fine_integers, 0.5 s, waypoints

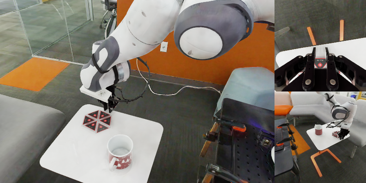R 673 -131 16, 0 0 -100, -100 8 0, 26. Camera 312 412 632, 29 -73 -61, -91 -40 5
67288,-13084,1592,-21353,23036,59,2608

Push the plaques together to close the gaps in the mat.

67353,-12322,1587,-21308,23097,42,2643
